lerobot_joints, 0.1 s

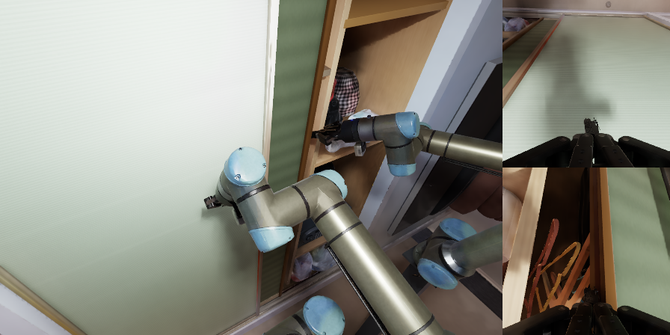R joints 110 -107 118 -163 -82 -4, 450 43 1468, 77 44 -47, -49 87 0, 0. L joints 92 -127 111 -105 -92 3, 339 443 1442, 50 0 -87, 0 100 0, 0. Camera -155 615 2063, 64 -34 -69, -47 -88 0
{"right_j1.pos": 109.8, "right_j2.pos": -107.3, "right_j3.pos": 118.1, "right_j4.pos": -163.5, "right_j5.pos": -81.8, "right_j6.pos": -4.1, "right_grip.pos": 0, "left_j1.pos": 92.5, "left_j2.pos": -126.6, "left_j3.pos": 110.5, "left_j4.pos": -104.6, "left_j5.pos": -91.7, "left_j6.pos": 2.8, "left_grip.pos": 0}

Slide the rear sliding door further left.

{"right_j1.pos": 112.7, "right_j2.pos": -105.2, "right_j3.pos": 116.8, "right_j4.pos": -164.6, "right_j5.pos": -84.0, "right_j6.pos": -2.8, "right_grip.pos": 0, "left_j1.pos": 92.5, "left_j2.pos": -126.6, "left_j3.pos": 110.5, "left_j4.pos": -104.6, "left_j5.pos": -91.7, "left_j6.pos": 2.8, "left_grip.pos": 0}
